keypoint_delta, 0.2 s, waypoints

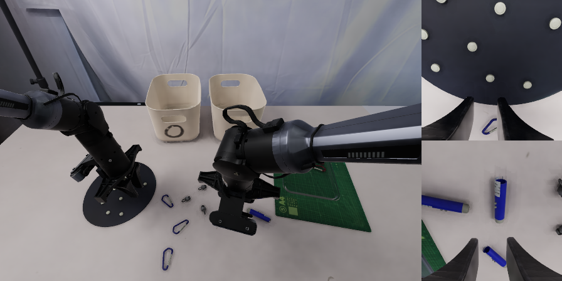R 62 415 265, 11 94 31, -96 2 27, 24. L -196 447 304, 25 97 -7, 22 1 98, 22. Camera 493, 0 68 74, 100 0 0

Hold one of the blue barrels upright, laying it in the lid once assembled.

R496531506503499499494499501 L500500500499500495501500504
